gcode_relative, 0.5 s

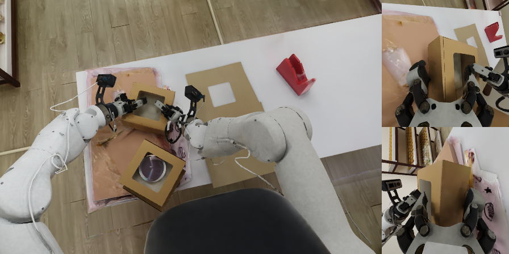R 561 16 97, 79 44 -43, -17 -52 -84, 90. L 604 114 123, 45 -68 -58, -43 -73 52, 85. Camera 183 7 999, 29 -7 -95, -24 -97 0

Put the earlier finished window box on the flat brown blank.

T1 G91 G1 X0.2 Y-0.2 Z16.6 A0.0 B0.0 C0.0 S87.7
T2 G91 G1 X0.3 Y-0.2 Z16.8 A0.0 B0.0 C0.0 S81.6
